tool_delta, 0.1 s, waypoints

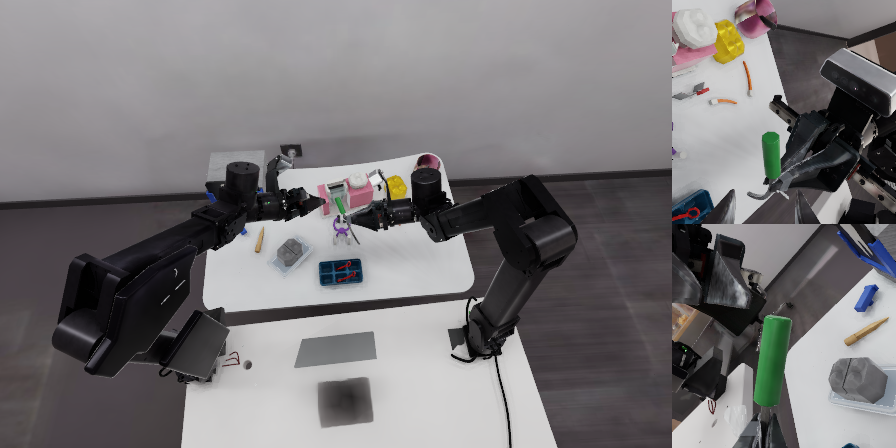R 18 737 393, -99 15 -6, 7 72 69, 4. L -53 687 407, 81 46 36, 56 -79 -24, 28. Camera 931, -1 89 46, 100 2 0

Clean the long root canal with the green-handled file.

R500500500500500500496 L504503526500499499501
